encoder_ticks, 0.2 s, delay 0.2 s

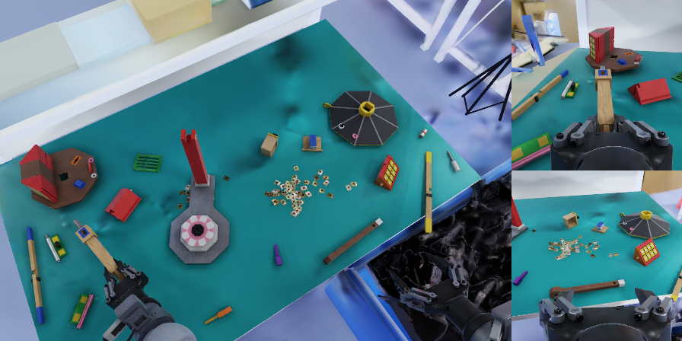R joints -118 72 72 137 24 -33 -38, 295 -326 146, 78 22 -59, 27 -96 1, 90. L joints 85 -70 -10 -119 -34 11 -69, 387 326 56, 70 55 -45, 62 -79 -1, 22. Camera 167 11 906, 45 -5 -89, -12 -99 0
710,2868,2864,3601,2315,1677,1618,90,3013,1251,1936,692,1666,2170,1258,22

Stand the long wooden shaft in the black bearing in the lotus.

710,2868,2864,3601,2315,1677,1618,90,3091,1470,1910,733,1833,2083,1473,0
